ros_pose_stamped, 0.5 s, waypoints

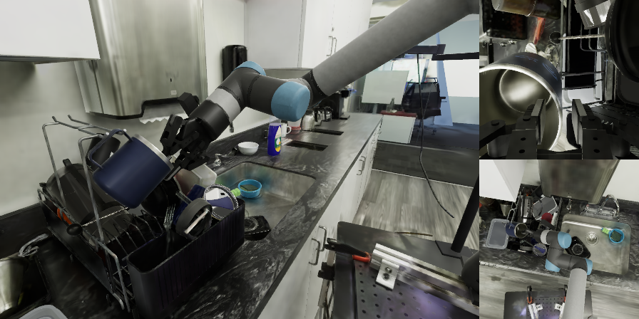R 597 305 265, 15 82 -56, 0 -56 -83, 24. Camera 242 564 432, 54 -77 -35, -82 -57 -1
pose: {position: {x: 0.5965, y: 0.3052, z: 0.2647}, orientation: {x: -0.882, y: 0.037, z: -0.068, w: 0.466}}
gripper: {position: 0.0240}

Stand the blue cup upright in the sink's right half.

pose: {position: {x: 0.5972, y: 0.3075, z: 0.2628}, orientation: {x: -0.881, y: 0.036, z: -0.070, w: 0.466}}
gripper: {position: 0.0003}
